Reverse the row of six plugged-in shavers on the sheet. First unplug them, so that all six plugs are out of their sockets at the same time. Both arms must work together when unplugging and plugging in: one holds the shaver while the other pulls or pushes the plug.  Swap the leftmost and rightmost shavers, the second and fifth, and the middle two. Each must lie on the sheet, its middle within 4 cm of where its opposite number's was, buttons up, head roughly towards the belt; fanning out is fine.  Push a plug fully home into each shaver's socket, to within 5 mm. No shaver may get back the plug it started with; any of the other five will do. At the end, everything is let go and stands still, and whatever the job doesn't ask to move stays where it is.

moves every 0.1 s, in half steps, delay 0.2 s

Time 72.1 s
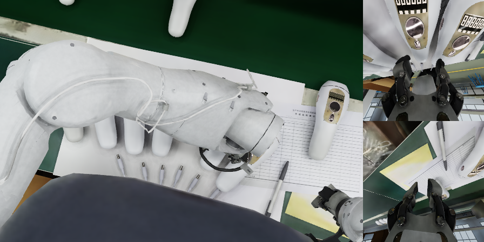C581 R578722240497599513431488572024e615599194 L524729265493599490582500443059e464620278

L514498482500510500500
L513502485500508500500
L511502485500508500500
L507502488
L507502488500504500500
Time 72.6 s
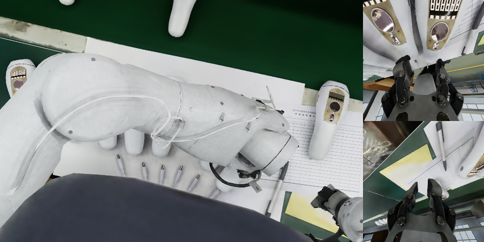C581 R577722240497599513431488571024e615599194 L528729260493599491577500436059e469620275

L507504488500506500500
L505504486500506500500
L504504489
L503502493
hold
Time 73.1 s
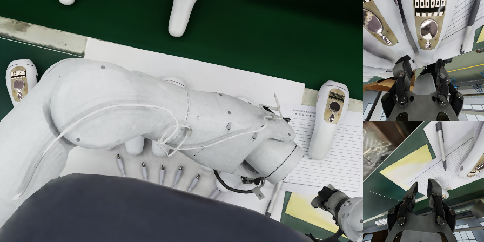C581 R577722240497599513431488571024e615599194 L530729257493599491574499433059e472620273

hold
hold
L503514497500498500500
L507526496500494500500
L507534496498492500500
L507538496498490500500
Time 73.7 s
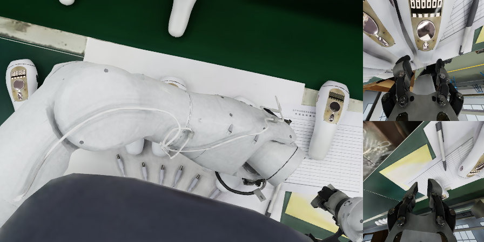C581 R577722240497599513431488571024e615599194 L531732257493599491576499435059e472623272

L503538495
L501534496e496538493
L500528498e495532495
L501522494
L501512496500500498481
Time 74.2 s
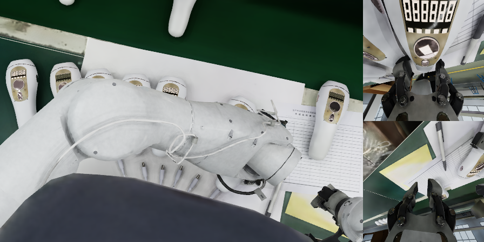C581 R577722240497599513431488571024e615599194 L532740257493599491578500437059e473630270

L500504498500500500481
L500500498500500500486
L500500498500500500487
L500500498500500500487
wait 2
R472502502 L500492502498500500490
R442504507499498496500 L503482503496502499490
R421508506e497534566 L511480510491502496490
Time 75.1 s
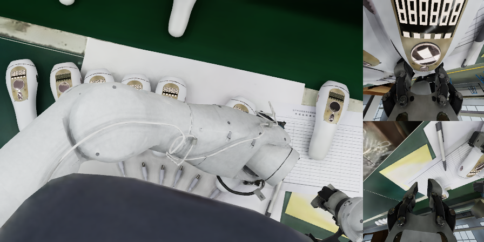C581 R574722242498599514430489571024e615601199 L532741256493599490578499437054e472631270

R418510503498496499500e485520592 L516482515488500493490
R424510501495492495500 L515482519486498493490e484508510
R446508498496494499500 L509486514491500496490e485512508
R449506500498496499500 L514492509486498493490
R439506504497498495500 L518492508479500490490
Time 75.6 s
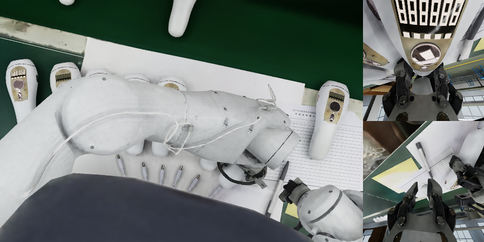C581 R559723244500599513428491569024e612607214 L534737259497598482577491437054e471631271

R423508506497494497500e451522598 L517490521479500490490
R447508502498494499500 L512492516488500494490
R451506503497496497500 L511494512491498496490
R440506508499498494500 L512494506486500495490e495522495
R426506509499494496500 L512494509486500493490e496526493
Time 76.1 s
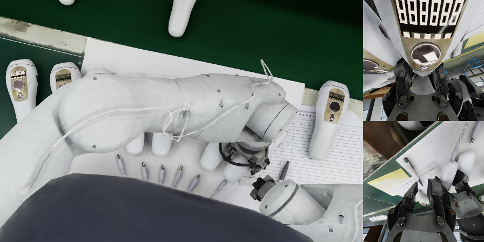C581 R545724245503599511427495568024e603611231 L536736261502595467575477438054e470634271

R449506504 L511496504490498494490
R460508505500496498500 L505498505
R462510505499498496500 L502498501
R460510505 L502496501
R468508503497498497500e472524521
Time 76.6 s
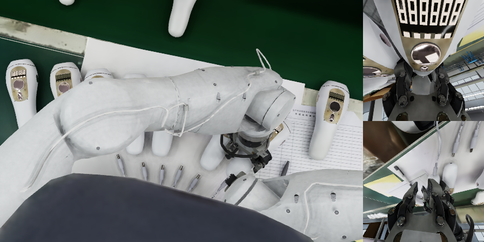C581 R531725247506599510425497566024e592616243 L538735262505592462574471440054e469637270

R476506502
R478506501 Le496512499
R490504500 Le495512497
R494508501 L503500495
R494510501
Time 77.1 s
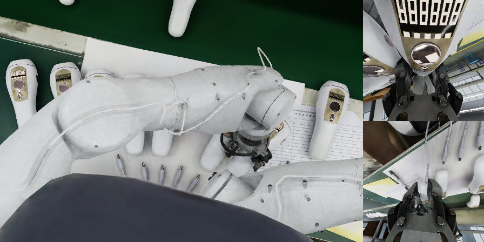C581 R525727248507599509424499565024e586620248 L538735262505592461574471440054e469638270

R494512499
R494512499
R494512499
R496508501
R500504500
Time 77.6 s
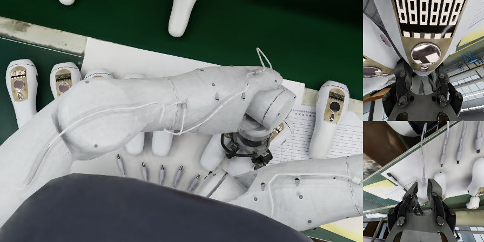C581 R523729248507599509424499565024e584622249 L538735262505592462574471440054e469638270

hold
hold
R500510500
R500518500500500498500
R500522500
R501524498
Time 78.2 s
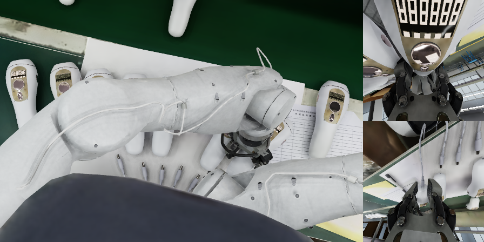C581 R523731248507599509424499565024e583624250 L538735262505592462574471440054e468639270

R501520498
R501516496
R501510498500500498476
R501506498500500498476
R501502498500500500487
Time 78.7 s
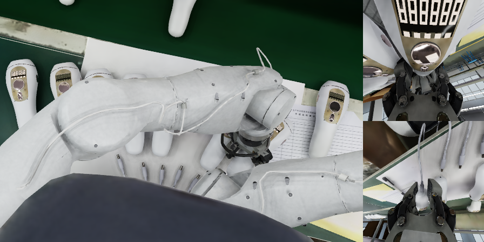C581 R523734248508599509424500565012e582626250 L538735262505592462574471440054e468639270

R501502498500500500492
R501502498500500500492
R501502498498500500492
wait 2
R497500495
R494500491
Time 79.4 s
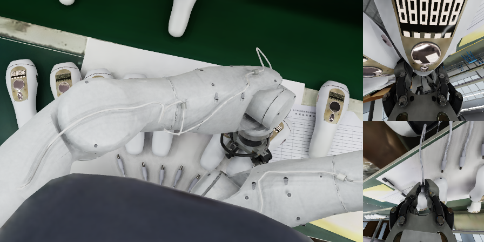C581 R523735248508599509424500565009e581626250 L538735262505592462574471440054e468639270

R491500488
R486500485
R486500485
R483500481
R480498478
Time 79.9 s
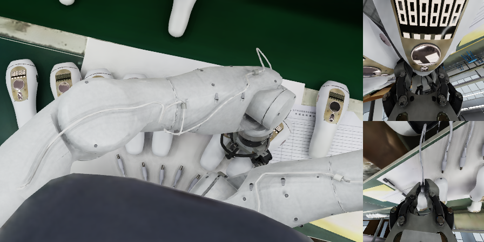C581 R523735247509599510424500565009e581627251 L538735262504592461574471440054e468639270

R481498480
R483498481 L503500503
R495498497
hold
hold
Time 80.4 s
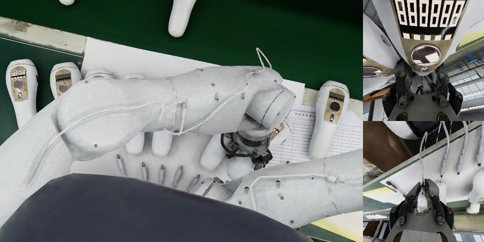C581 R520735244508599509424500565009e579629251 L538735262505592462574471440054e468639270

hold
R496514499
R497528497
R499538496
R501540494
R501530496
R501522498
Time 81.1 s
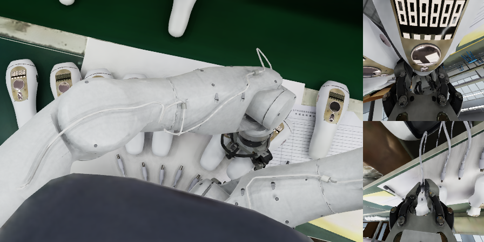C581 R519741244507599509424500565009e578632251 L538735262505592462574471440054e468639270

R500510500502500500516
R500504500501500498516
R500502500500500498513
hold
hold
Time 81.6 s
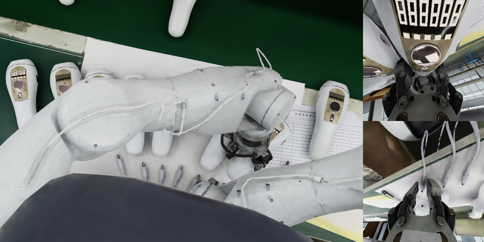C581 R519743243508599509424500565023e577634251 L538735262505592462574471440054e468639270

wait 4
R500482502
R500464502
R508444506502498501500 Le495512497
R514436507 Le495512497
R538448505504490501500e556460475 L501504494503500503490
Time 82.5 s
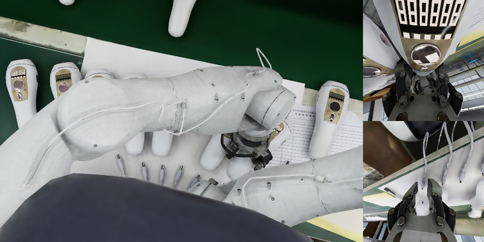C581 R520736243508599508424500565024e581630250 L538735263505593463574472439054e468639270

R561464504505484503500e574462458 L498508499514502505490
R549482497502492501500 L500506502513502503490
R551492496502490501500 L498506500514504505490
R563496498503482503500 L497508503520504508490
R579498494502484501500 L500508498520504508490
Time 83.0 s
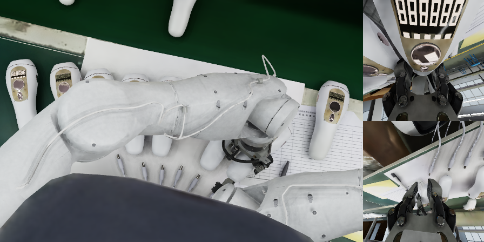C581 R529730243504599512417497556024e592622243 L538736262502595469575478438054e469639269

R577496494505486503500 L500508498520504508490e509510488
R577496494505484503500 L500510502520504508490e509514486
R577496494502484501500 L504510491516504507490
R577496494502484501500e527440450 L503510493511504504490
R577496496505484503500e520438452 L500510500509502502490
